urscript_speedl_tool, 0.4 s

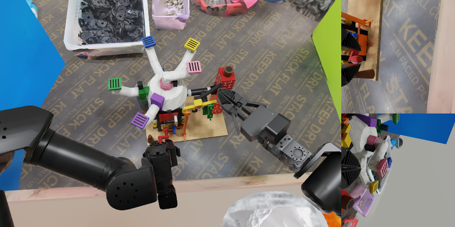R 140 603 337, -66 8 75, 71 -27 65, 0. L -26 792 259, -3 82 57, -99 6 -13, 21. Camera 873, 0 91 42, 100 0 0

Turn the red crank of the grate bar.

speedl(in_tool([0.000, 0.000, 0.000, 0.00, 0.00, 0.00]), a=5) # right
rq_move(255) # right
speedl(in_tool([0.001, 0.002, 0.026, 0.03, -0.01, -0.03]), a=5) # left
rq_move(255) # left
